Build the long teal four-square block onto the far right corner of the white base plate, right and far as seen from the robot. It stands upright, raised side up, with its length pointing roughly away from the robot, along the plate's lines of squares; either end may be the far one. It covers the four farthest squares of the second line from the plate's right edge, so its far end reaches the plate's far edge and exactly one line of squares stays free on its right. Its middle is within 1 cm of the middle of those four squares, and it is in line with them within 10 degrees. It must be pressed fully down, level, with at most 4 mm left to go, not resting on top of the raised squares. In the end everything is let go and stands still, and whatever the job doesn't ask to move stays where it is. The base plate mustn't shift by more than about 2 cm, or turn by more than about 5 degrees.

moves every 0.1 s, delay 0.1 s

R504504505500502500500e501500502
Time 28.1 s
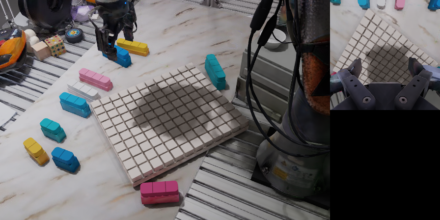C548 R465634420500600501459501409084e550510380

R516515520500508500500e502500506
R534529539500515500500e505500512
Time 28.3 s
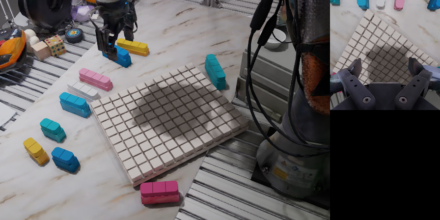C548 R466635421500600501457501410084e550510380

R554541553500522499500e509501518
R573550558499528499500e512501522
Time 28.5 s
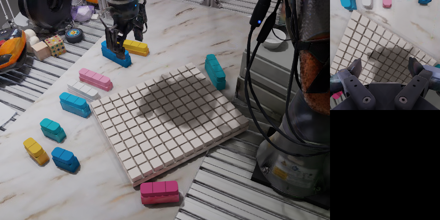C548 R473641430499600501447501415084e552510383

R586555554499530499500e515501523
R595555545499532499500e517501523
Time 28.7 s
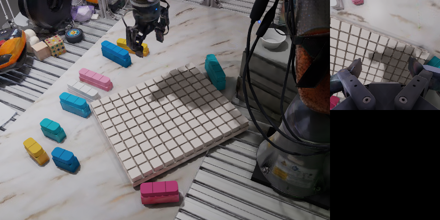C548 R487651442499600502431501427084e554510387

R598552534498531499500e519501521
R593547520498528499500e519501519
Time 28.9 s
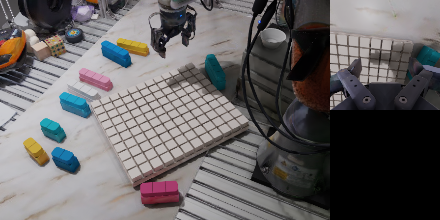C548 R504662451499600502417500444084e558510391

R582539509499526500500e518501515
R563529500499520500500e516500511
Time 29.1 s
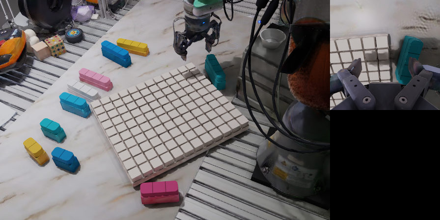C548 R522670456499600501408500461084e561510395

R539517497499512499500e510500507
R516507498499505500500e504501503
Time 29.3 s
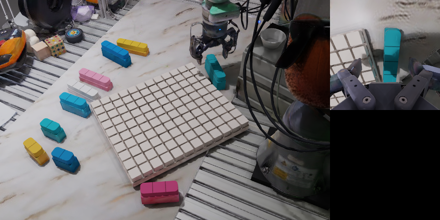C548 R531675456500600501404500471084e564510396

R503502498
hold
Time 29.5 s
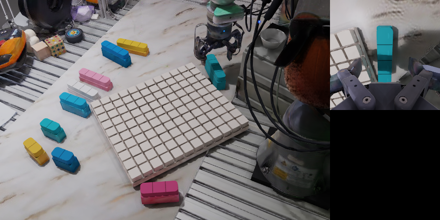C548 R535676456500600500403500475084e565511397

hold
hold
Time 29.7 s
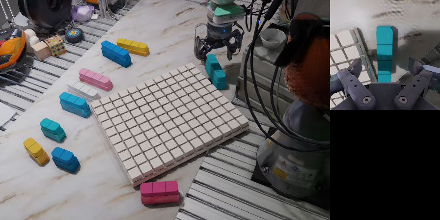C548 R535676456500600500403500475084e565511397

R501502500500500500467
R501504500500500500467
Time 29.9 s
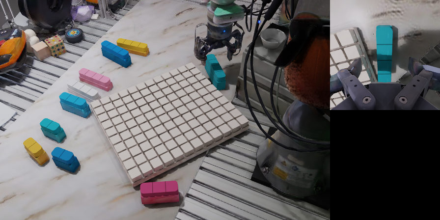C548 R535676456500600500403500475083e565511397

R500506500500500499468
R500507500500500499484
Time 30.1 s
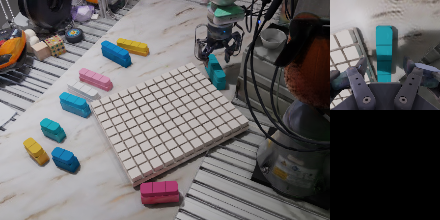C548 R535677456500600500403500475060e564511398

R499507500
R500506500
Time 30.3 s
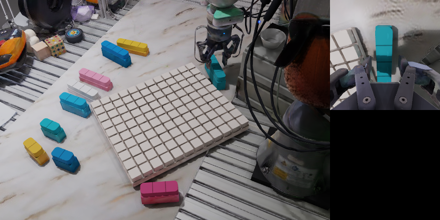C548 R535679456500600500403500475051e564511399

R500506500
R500506499
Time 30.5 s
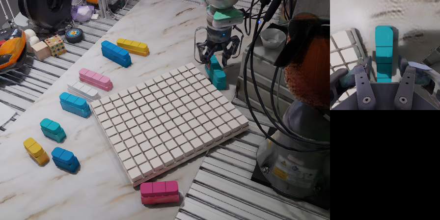C548 R535680456500600500403500475051e563512399

R500505499
R500504499
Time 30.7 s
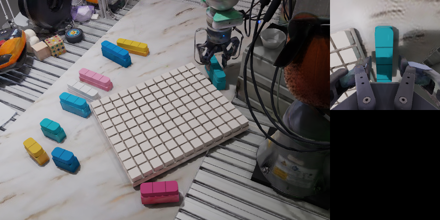C548 R535681456500600500403500475051e563512400

R500503500
R500503500
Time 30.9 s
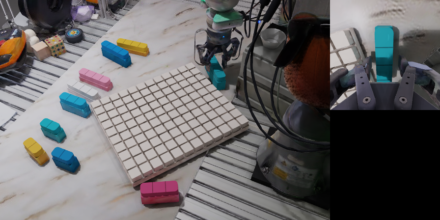C548 R535681456500600500403500475051e562512401

R500503500
R500503500
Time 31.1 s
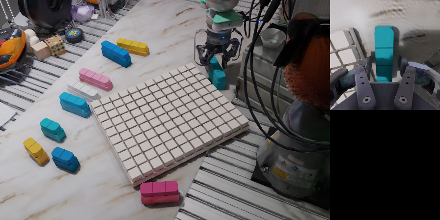C548 R535682456500600500403500475051e562512401

R500503500
R500503500
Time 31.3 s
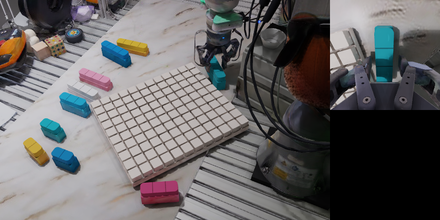C548 R535682456500600500403500475051e562513401

R500503500
R500503500
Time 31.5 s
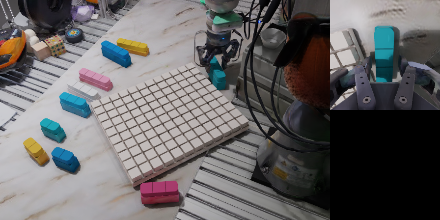C548 R535683456500600500403500475051e562513402

R500503500
R501503499
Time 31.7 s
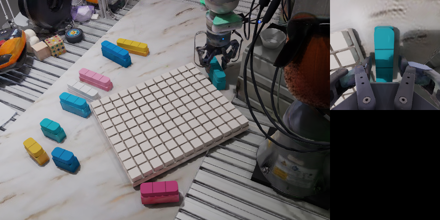C548 R535683456500600500403500475051e562513402

R501503499
R500503500
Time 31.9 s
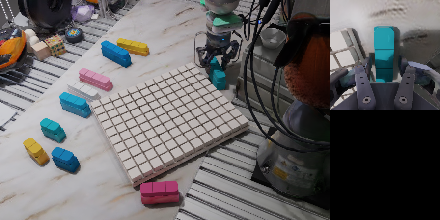C548 R535684456500600500403500475051e561513402

R500503500
R500502500
